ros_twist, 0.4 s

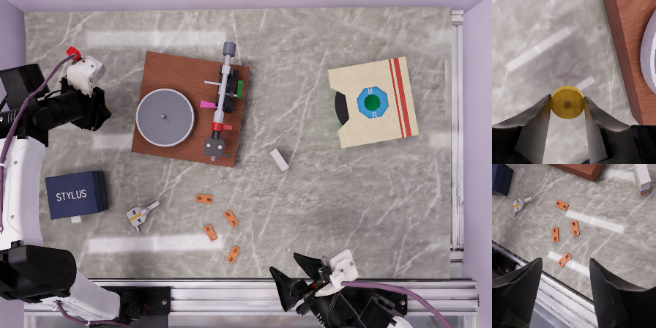R 164 -73 227, 67 54 -51, 35 -83 -43, 53. L 493 359 69, 41 -31 -86, -50 -87 7, 37. Camera 359 1 856, 0 1 -100, 0 -100 -1

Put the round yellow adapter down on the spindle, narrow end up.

right_twist: {linear: {x: 0.001, y: 0.007, z: 0.010}, angular: {x: 0.37, y: 0.15, z: -0.11}}
right_gripper: {position: 0.053}
left_twist: {linear: {x: -0.076, y: -0.088, z: 0.077}, angular: {x: -0.35, y: -0.13, z: -0.04}}
left_gripper: {position: 0.000}
